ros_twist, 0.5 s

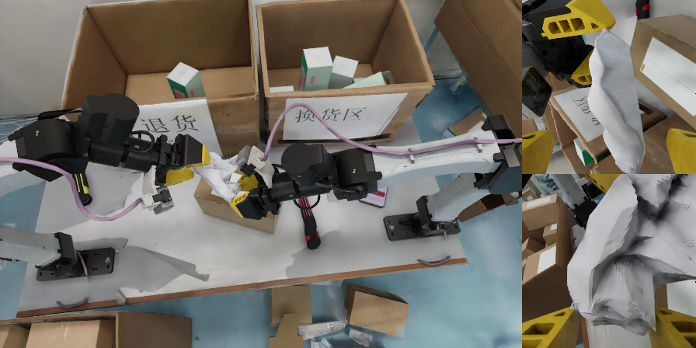R 44 12 261, 9 91 -41, 90 -24 -35, 44. L 90 86 318, -2 -81 -59, 9 58 -81, 75. Camera -205 -24 865, 44 -3 -90, -11 -99 -2

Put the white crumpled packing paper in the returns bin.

right_twist: {linear: {x: 0.000, y: 0.000, z: 0.000}, angular: {x: 0.00, y: 0.00, z: 0.00}}
right_gripper: {position: 0.041}
left_twist: {linear: {x: 0.000, y: -0.021, z: -0.016}, angular: {x: -0.01, y: 0.00, z: 0.00}}
left_gripper: {position: 0.066}
